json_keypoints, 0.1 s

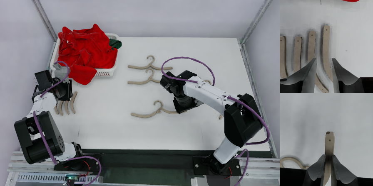R 233 -157 82, 7 -35 -93, -98 -22 1, 11. L 320 393 71, 67 -9 -74, -13 -99 0, 25. Camera -156 15 947, 48 2 -87, 3 -100 -1
{"right": {"points": [224.8, -114.8, 194.0, 248.3, -154.0, 82.0, 218.3, -160.6, 82.2]}, "left": {"points": [240.2, 403.3, 159.4, 317.4, 370.6, 70.7, 323.1, 415.4, 70.6]}}

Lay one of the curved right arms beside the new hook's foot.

{"right": {"points": [224.8, -114.8, 194.0, 243.1, -155.1, 82.0, 223.5, -159.5, 82.2]}, "left": {"points": [237.9, 402.5, 152.2, 314.6, 369.8, 63.1, 320.3, 413.8, 62.8]}}
